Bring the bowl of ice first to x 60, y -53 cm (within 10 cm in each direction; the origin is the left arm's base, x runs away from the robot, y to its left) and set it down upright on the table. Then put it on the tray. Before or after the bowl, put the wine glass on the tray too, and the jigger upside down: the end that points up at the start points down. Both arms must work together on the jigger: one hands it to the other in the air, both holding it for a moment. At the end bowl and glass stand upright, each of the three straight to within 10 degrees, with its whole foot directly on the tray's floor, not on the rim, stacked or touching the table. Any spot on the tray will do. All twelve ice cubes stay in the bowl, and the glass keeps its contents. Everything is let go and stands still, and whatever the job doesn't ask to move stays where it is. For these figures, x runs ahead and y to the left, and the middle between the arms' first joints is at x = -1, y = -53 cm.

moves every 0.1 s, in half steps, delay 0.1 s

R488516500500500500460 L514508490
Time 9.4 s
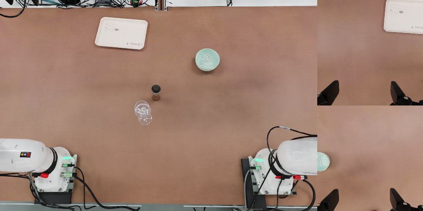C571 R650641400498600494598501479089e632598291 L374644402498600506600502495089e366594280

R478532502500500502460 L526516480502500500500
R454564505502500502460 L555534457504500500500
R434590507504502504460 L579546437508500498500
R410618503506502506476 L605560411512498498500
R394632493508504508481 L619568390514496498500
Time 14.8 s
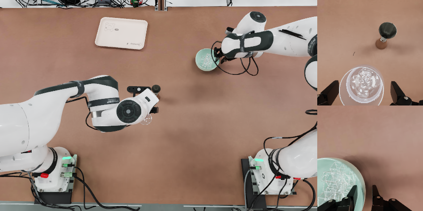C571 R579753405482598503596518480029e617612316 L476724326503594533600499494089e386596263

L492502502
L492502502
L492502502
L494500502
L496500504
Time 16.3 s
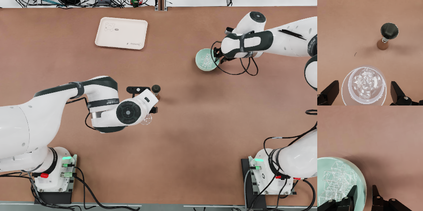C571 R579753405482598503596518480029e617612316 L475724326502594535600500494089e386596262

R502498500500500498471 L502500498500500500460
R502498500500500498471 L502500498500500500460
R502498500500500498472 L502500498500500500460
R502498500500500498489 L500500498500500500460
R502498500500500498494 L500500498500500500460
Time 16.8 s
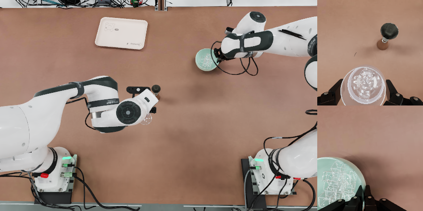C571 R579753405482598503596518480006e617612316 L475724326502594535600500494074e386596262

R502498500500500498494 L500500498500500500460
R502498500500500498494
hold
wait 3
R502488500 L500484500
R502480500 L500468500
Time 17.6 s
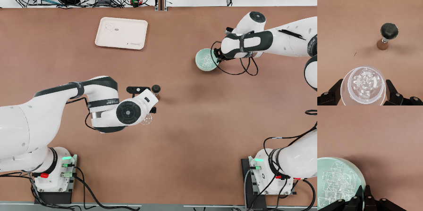C571 R579753405482598503596518481006e617612316 L475724326502594535600500494074e385596261

R500462500 L494438514
R496446500 L486414528
R482430502 L469412574
R468420504 L457418611
R442428509 L446446643
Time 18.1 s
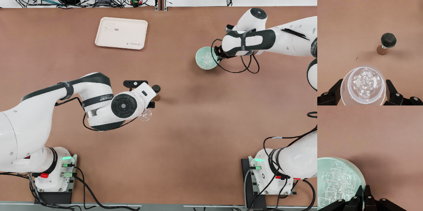C571 R577746405483598503597518481006e617610313 L473713334504593537600498495074e382596257

R420438513 L436472661494502504490
R396460519 L434492671490502504490
R382480526 L438504677490504504490
R374492530 L448512679488506500490
R370506538 L454516681486508498490
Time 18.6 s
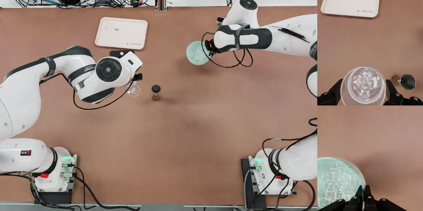C571 R560736406483598504597517481006e612610311 L458707364500592540600501498074e381595265

R369514544 L454518683486508496490
R367516548 L454518687486508496490
R373516548 L452518689486506496490
R377514548 L452518691488506498490
R389514545 L448520691488506498490
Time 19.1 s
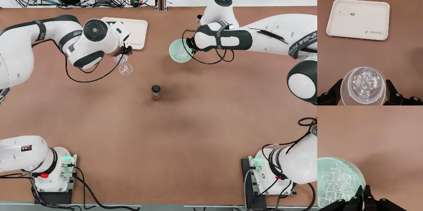C571 R537736410483599504597517482006e604616316 L447705396501592539600500497074e377597289

R397512543 L442522691488506500490
R411516541 L440524693488506502490
R418520539 L436526693490504502490
R430530535 L434528695490504502490
R438536533 L434532695490504502490
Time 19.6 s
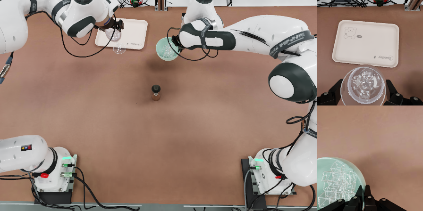C571 R521736413483599503597517482006e596625321 L436703429502592539600499496074e371606311

R450544529 L436536691490504502490
R458546527 L436538689490504502490
R468546524 L442542673490504504490
R474544522 L446546657490504504490
R480542522 L454558633490504504490
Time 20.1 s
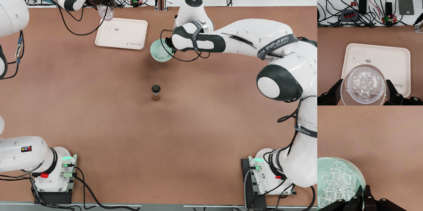C571 R515743415483599503597517482006e592631324 L426702459503592538600498496074e369620329

R484538520 L457570613490504504490
R486536520 L463584588492502504490
R486534520 L465594568492502504490
R486530520502504504494 L469598548492502504490
R486530520502504504494 L470596532492504506490
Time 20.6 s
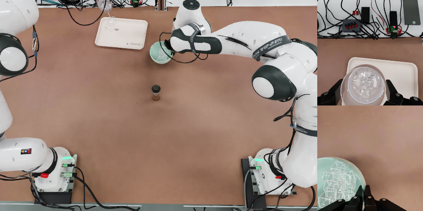C571 R514748415484599502597516482006e591635325 L423708474504593538600497496074e371634340

R486528520502504504494 L472588522492504506490
R488526520502504504494 L474582516492504506490
R486524520502504504494 L474574514494504506490
R486524520504504504494 L474572512494504506490
R486522520504504504494 L474568512494504506490
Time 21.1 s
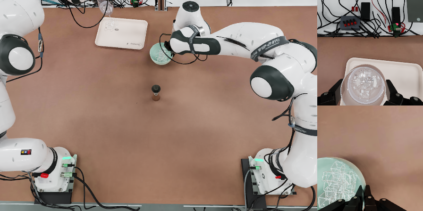C571 R514750415484599502597516481006e590636326 L422715475504593536600498496074e372639342

R488522518504504504494 L474566512496504506490
R488522518 L476564512496504506490
R490520518 L476564512496504504490
R490520518 L476564510496502504490
R490520518 L474562510496502504490
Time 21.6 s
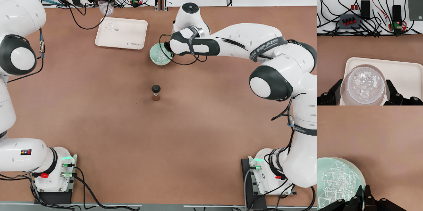C571 R514752415484599502597516481006e590637326 L422717476504593536600498495074e373640343

R488518518 L474560508496502504490
R488516516 L474556508494502506490
R488514516 L474554506494502506490
R488514518 L474552506494502506490
R490514518 L474552506494502506490
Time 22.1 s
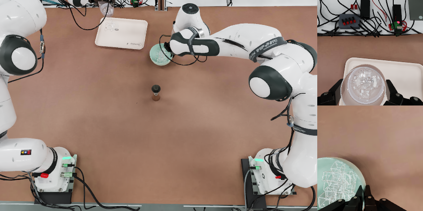C571 R514752416484599502597516481006e590637326 L422719476503593536600498496074e373641343

R490514516 L478546506496502504490
R492510512 L486534506
R494508508 L494516504
R496508504 L496508498
R498508502 L496508496
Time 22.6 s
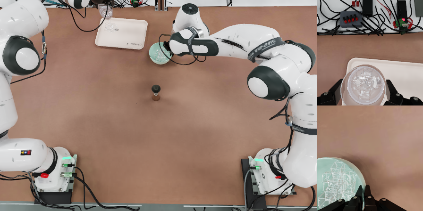C571 R513753417483598504596518480006e590639327 L420724477502594535600500495074e373644345

R498508500 L496508494
R498508500 L496508494
R498508500 L496508494
R498508500498500500524 L496508494498500500516
R498508500498500500523 L496508494498500500516
R498508500498500500524 L496508494498500500516
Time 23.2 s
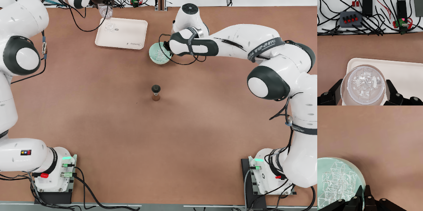C571 R513753418483598504596518480018e590639327 L420724477502594535600500495076e373644345

R500506498498500500511 L498508494498500500513
L500498498
R500494496 L502488500
R500492494 L502482502
R502492494 L502484500
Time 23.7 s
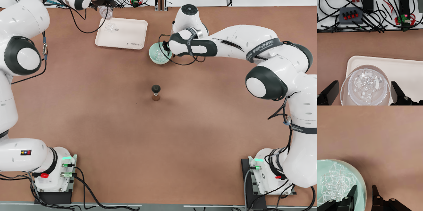C571 R512755418483598504596518480029e589641328 L419726477502594534600500495089e373645345

R504494494 L504486500
R506496494 L504490498
R506496496 L504494496
R512474494 L504478490
R516452494 L504460486
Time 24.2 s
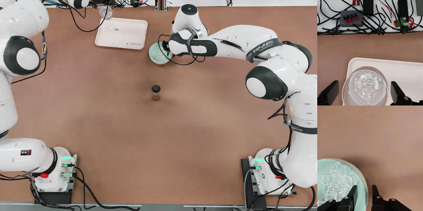C571 R512754418482598504596518480029e590639327 L419724477502594535600500495089e373643344

R524418482 L506430468
R530392470498498498500 L505406448496496500500
R541386425498494494500 L537428410490480494500
R553390383498488490500 L564456379486466490500
R560406345498484486500 L592506359484452486500
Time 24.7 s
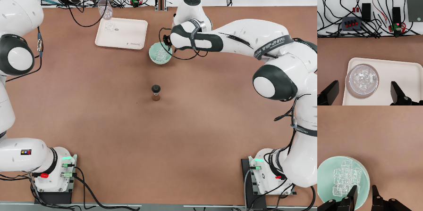C571 R514738415483599504597517482029e593630322 L424710471503594535600497499089e373635340

R568420321496482484500 L606542353484446484500
R572430311498482482500 L612562355484442484500
R574436309498482482500 L610568365486440482500
R572440317500484484500 L604564373488438482500
R570440327500484484500 L602560379488438482500
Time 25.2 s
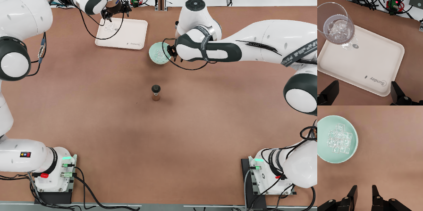C571 R521725386493600500599507493029e600611305 L448719446502597526594489531089e380626334

R562450359500488488500 L602556381488438482500
R555460387500490490500 L603554383488438482500
R545474421500494494500 L605552385490438482500
R535484444502496494500 L607552385490438482500
R526492464 L603552389490440482500
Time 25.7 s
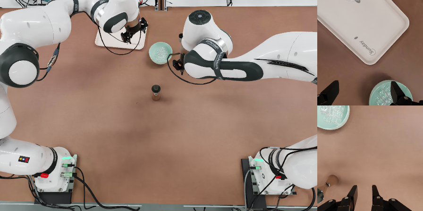C571 R528717367499600499600501500029e607601291 L470730423504598519576484563089e388625330

R518496476 L599550393490442482500
R514498484 L579540415492450486500
R512498488 L561532435494460488500
R510496490 L539522459496470490500
R508494492 L526518476496476492500
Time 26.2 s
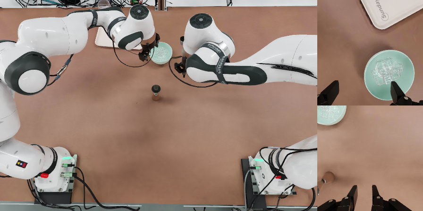C571 R529717364500600500600500500029e608600289 L486736406507599515556483581089e396625327

R504496496 L512514488498482494500
L506510496498486496500
L504508500500488496500
R498502504 L504508500500490496500
R496504504 L504508500500490496500
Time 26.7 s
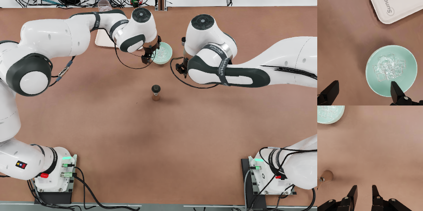C571 R531716363500600500600500500029e609599287 L487737405508599515553483583089e397625326

R494502504 L504508498500492496500
R494502504 L504506498500494498500
R494504502 L502504498
R496504502
R496504502
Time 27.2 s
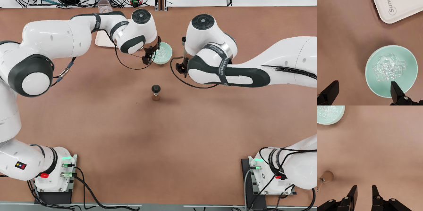C571 R530716364500600500600500500029e609599287 L488738405508598515550483585089e398625326

R496504502
R496504502
R496504500
R496504500
R498504500
R498504502
R498504502
R498502502
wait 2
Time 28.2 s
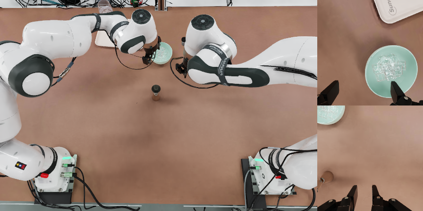C571 R530717364500600500600500500029e609599288 L488738405508598516549482585089e398625326

hold
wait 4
L500506498498500500460
L500510498498500500460
L500520500498500500460
L500530500498500500460
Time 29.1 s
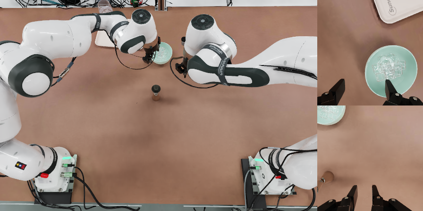C571 R530717364500600501600500500029e609599288 L488738405508598515549483585056e398626326

L502544504500500500473
L506554506500500498480
L512564510500500498495
L514568512
L516562514
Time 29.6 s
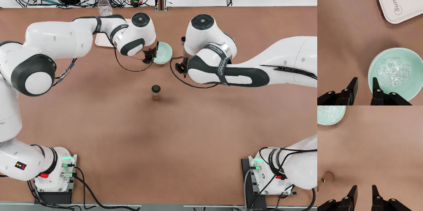C571 R530717364500600501600500500029e609599288 L486745404508599514549484586029e398627327

L518552516
L520538518
L520530520
L518522520
L518518518
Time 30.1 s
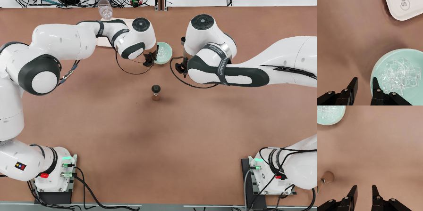C571 R530717364500600500600500500029e609599288 L487751404509599513549484586029e400630329

L516516518
L516514518
L516514518
L516514518
L514514516
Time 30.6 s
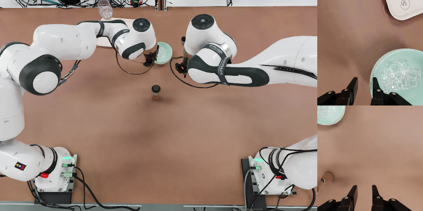C571 R530717364500600500600500500029e609599288 L487751405509599514549484585029e400631329

L512512512
L506508508
L502502504
L498496502
L496494500
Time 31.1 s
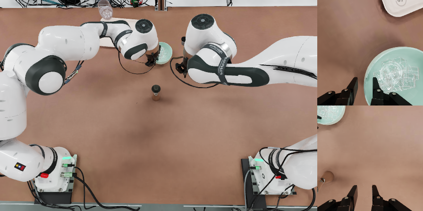C571 R530717364500600500600500500029e609599288 L489754406509599515549483585029e402634330

L496494498
L496496496
L496496496
L496496496
L496496496
L496496496
L496496496
L496496496
L496496496
L496498496
L494500494
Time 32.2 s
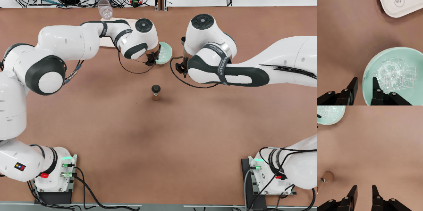C571 R530717364500600500600500500029e609599288 L489753407509598515549482585029e401634330

L494502494
L496502494
L496500498
hold
hold
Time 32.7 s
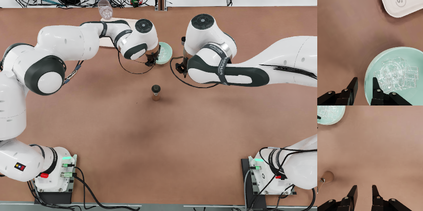C571 R530717364500600500600500500029e609599288 L489753406509598515549483585029e401633330

hold
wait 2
R498500498500500500540 L500500500500500500471
R498500498500500500540 L500500500500500500471
R498500498500500500540 L500500500500500500471
R500500500500500500538 L500500500500500500488
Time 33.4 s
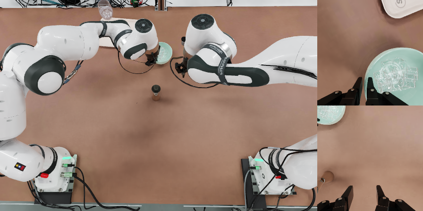C571 R530717364500600500600500500058e609599288 L489753406508598515549483585005e401633330

R500500500500500500524 L500500500500500500495
R500500500500500500511 L500500500500500500495
L500500500500500500495
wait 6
L500486500
L500470500
L490440508
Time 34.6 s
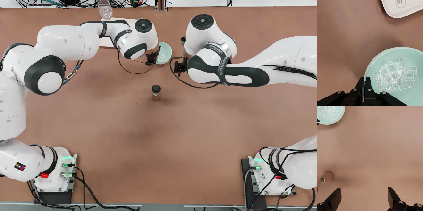C571 R530717364500600500600500500082e609599288 L489753406508599515549483585005e401632329

L482414516
L453410543
L427416563498504498495
R488502498 L399444587496508496495
R476506496 L383468604496510496495
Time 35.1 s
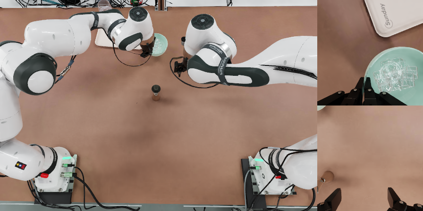C571 R530717364500600500600500500082e608600288 L478739416506598517548482586005e395628329

R452512491 L385486605494510494495
R432518487 L395492603494510494495
R408524485 L419494595496510494495
R392528483 L441496589496510492495
R382530484 L465512576496510492495
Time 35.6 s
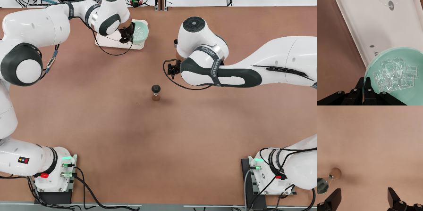C571 R518719361498600499600502502082e604602292 L452737434505599516551484585005e386627333

R380532486 L477526568496510492495
R386530489504504496500 L491542556498508492495
R392530493506504496500 L501550548498508492495
R412524499506504494500 L510552538498506492495
R430518503506504494500 L516548534500506492495
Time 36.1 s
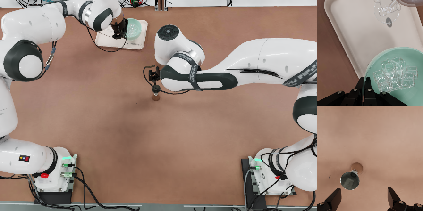C571 R498724356497600496600503501082e594609298 L445743440505599514552485584005e383632337

R452512507508502494500 L520540532502506492495
R466506508508502494500 L520534532504506492495
R482504508508502494500 L520528530504506492495
R492500508508504496500 L520526528504506492495
R496500508510504496500 L522522528504506492495
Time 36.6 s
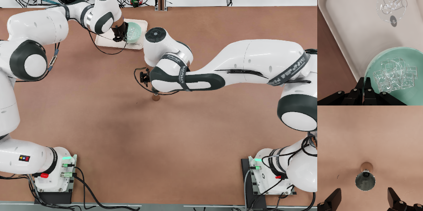C571 R491726356497600495600503501082e589614301 L444749441506599513552486584005e383636339

R498500506510504496500 L522520528504506494495
R500500506510502496500 L522518528504506494495
R500500506510502496500 L522516528504506494495
R498500504508502496500 L522516530504506494495
R498500502506502498500 L522516528506506494495
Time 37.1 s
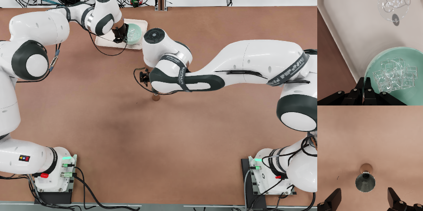C571 R491726356499600498600501500082e588614301 L444751441506599513552486584005e383637340

L522516528504506494495
R500500506 L522516528504506494495
R502500506 L522516528504506494495
R500498506 L522516528504506494495
R500500502 L522516528504506494495
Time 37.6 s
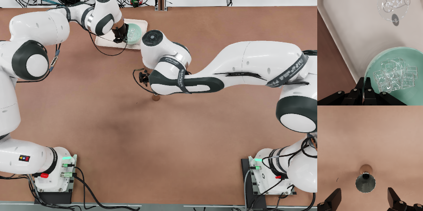C571 R491726357500600500600500500082e588614300 L444751441506599513552486584005e383638340

L522514526504506494495
L520512522504504494495
L518510518504502494495
L516510516
L514510514
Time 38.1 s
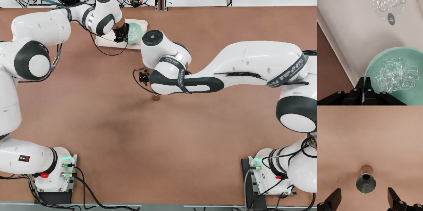C571 R491726357499600500600501500082e588614300 L445752443507599514553484583005e384639340

L514510514
R502510498 L508506508502502496524
R502518498 L500502500502502496524
R502538498 L500502500502502496524
R502556498 L500502498500502496513
R502568498 L500490494
